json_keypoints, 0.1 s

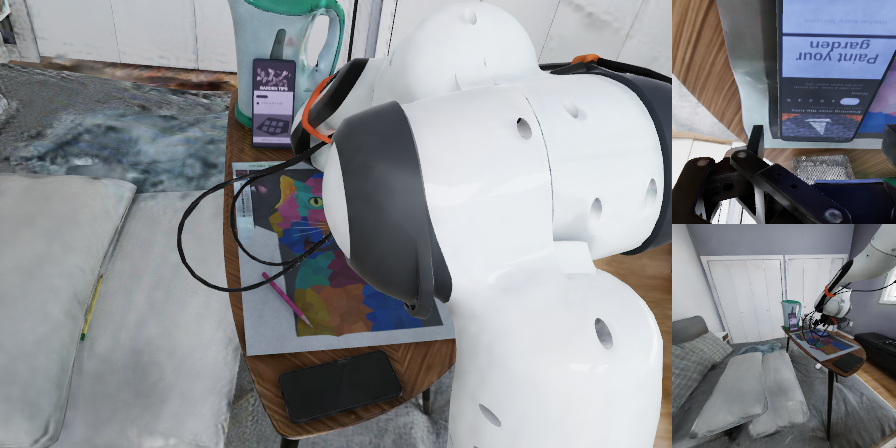R 657 -26 44, 52 0 -85, -5 100 -3, 88. Camera -111 202 702, 70 -15 -70, -12 -99 10
{"arm": {"points": [594.1, -25.9, 145.9, 659.5, -80.3, 45.5, 654.4, 27.7, 41.9]}}

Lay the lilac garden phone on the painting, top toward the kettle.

{"arm": {"points": [596.8, -4.5, 194.4, 659.1, -56.0, 90.5, 655.0, 52.1, 90.8]}}
